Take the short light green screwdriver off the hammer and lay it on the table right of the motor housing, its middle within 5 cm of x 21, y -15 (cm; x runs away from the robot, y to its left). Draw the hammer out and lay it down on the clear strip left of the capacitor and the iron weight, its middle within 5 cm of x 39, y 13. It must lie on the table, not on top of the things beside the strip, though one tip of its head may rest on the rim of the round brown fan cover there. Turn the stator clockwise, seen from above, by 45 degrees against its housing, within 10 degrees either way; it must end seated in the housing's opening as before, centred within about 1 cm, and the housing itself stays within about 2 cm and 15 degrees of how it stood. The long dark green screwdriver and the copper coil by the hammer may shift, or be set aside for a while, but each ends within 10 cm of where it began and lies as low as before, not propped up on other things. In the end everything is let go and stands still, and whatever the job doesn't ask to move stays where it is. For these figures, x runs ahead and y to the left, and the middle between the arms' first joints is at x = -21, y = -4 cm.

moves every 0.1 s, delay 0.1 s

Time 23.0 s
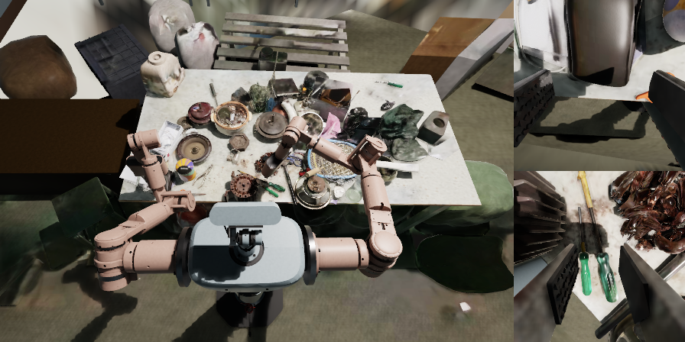C562 R517797404482598505565508576034e598723378 L384798396497600501600503503082e411766354

R513504490503510498500e511489500
R515505488503511498500e513488500
R518507485503512498500e514486500
R519508482503512498500e514485499
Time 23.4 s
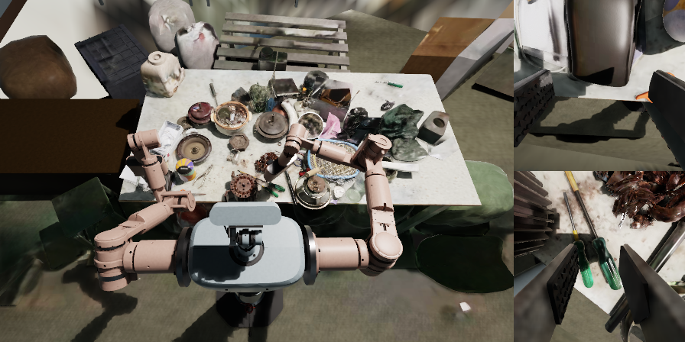C562 R523799400486598512577503563034e603718378 L384798396497600501600503503082e411766354

R522508479502512499500e515485499
R524509476501512499500e516485498
R526510475501512499500e515485498
R527510474500511499500e514486497
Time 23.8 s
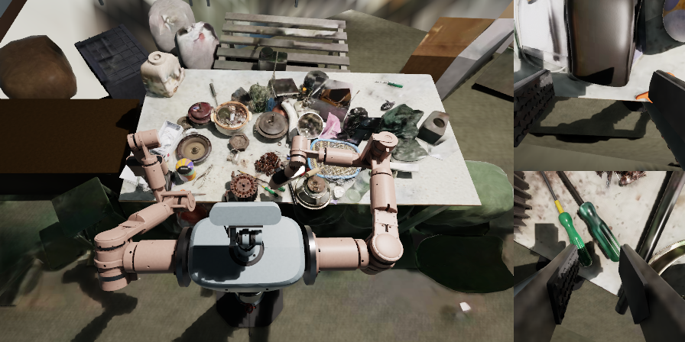C562 R532803391490598516588501547034e609712378 L384798396497600501600503503082e411766354

R527509474499511499500e513486497
R527508474499511499500e512487497
R525507474498510499500e511488497
R523506477498509499500e509490497
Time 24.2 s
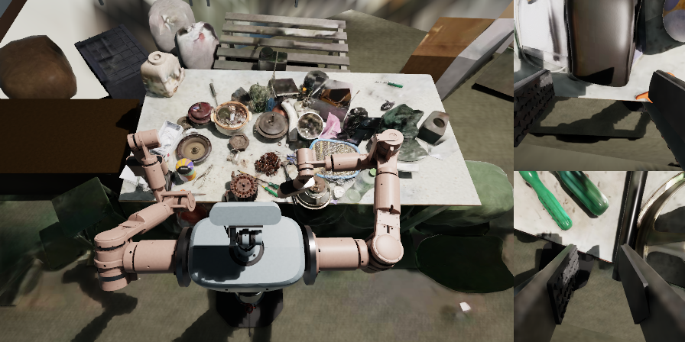C562 R543806380494599516595500531034e614707377 L384798396497600501600503503082e411766354

R519505481499507499500e508492498
R514504486499505500500e506494498
R508502492e504496499
R504500497e501498500
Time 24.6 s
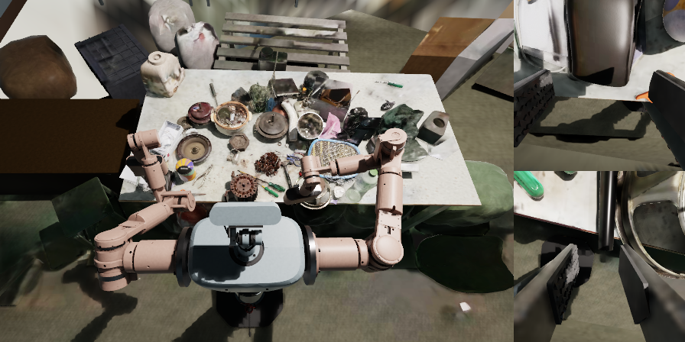C562 R550808373496599514598500521034e617704376 L384798396497600501600503503082e411766354

hold
hold
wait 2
R500506502
R500512503500501500500
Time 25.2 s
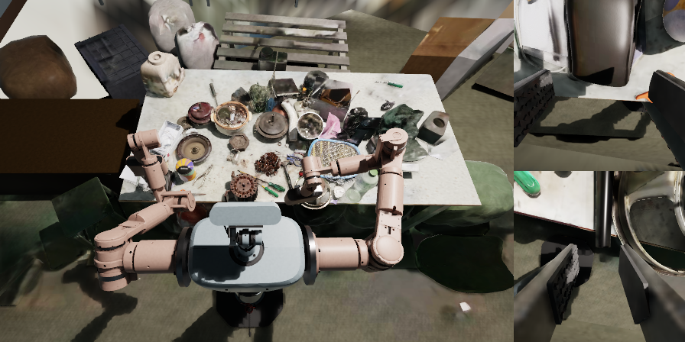C562 R550808372496599515598501521034e617704376 L384798396497600501600503503082e411766354

R500514503
R500515503500501499493e494503502
R500515503500501500493e493501502
R500514502
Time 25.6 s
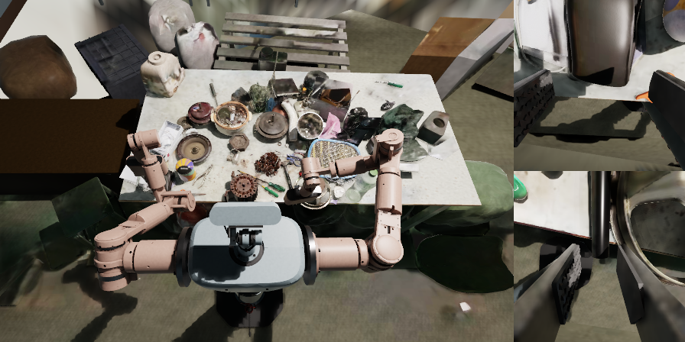C562 R551813374497599515598500519030e616706376 L384798396497600501600503503082e411766354

R501512502
R500512502
R500513502
R500508501500500499473
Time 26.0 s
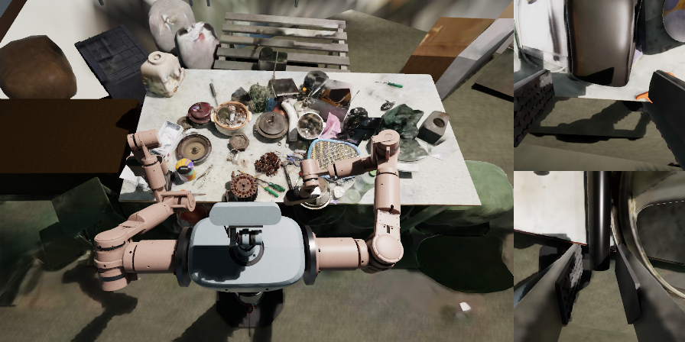C562 R551818375497599515598500519027e616708376 L384798396497600501600503503082e411766354

R499503500500500499473e495497502
R499500500500500500484
R500500500500500500484
R500500500500500500484
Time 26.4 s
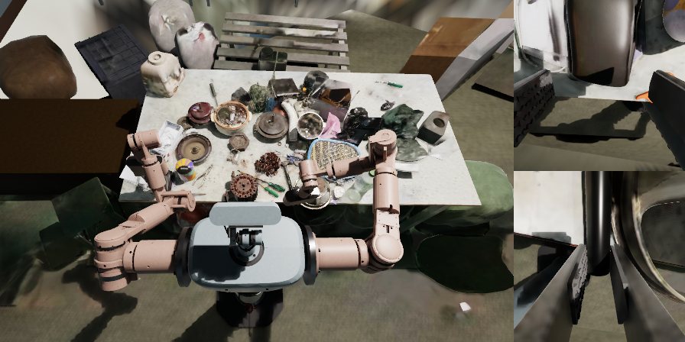C562 R551820376497599515598500519018e614708377 L384798396497600501600503503082e411766354

R499498500500500497490
R500497500500501494490
R498495499501500490490
R498492499501500486490
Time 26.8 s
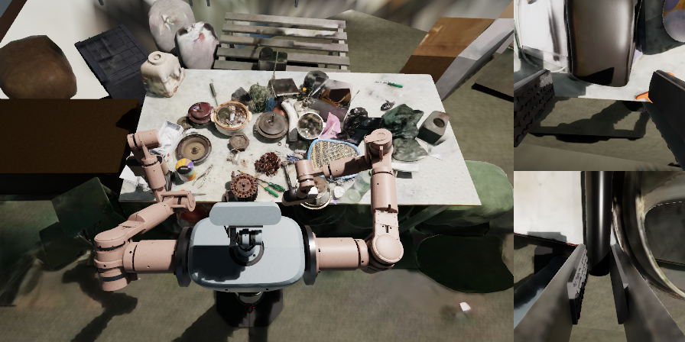C562 R550819375503599516598494518018e609708378 L384798396497600501600503503082e411766354

R497492499501500486490e452492506
R496493499501500488490e458493503
R497495502500501492490
R497496504499502495490
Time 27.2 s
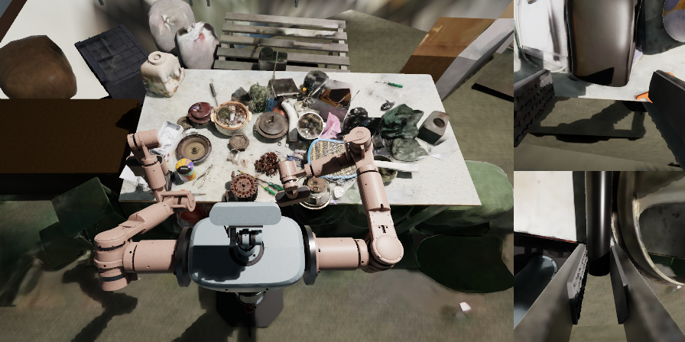C562 R550817375519597517596478517018e593706380 L384798396497600501600503503082e411766354

R498496506499501497490
R497496506499502497490
R497496506499502497490
R497496505500502497490
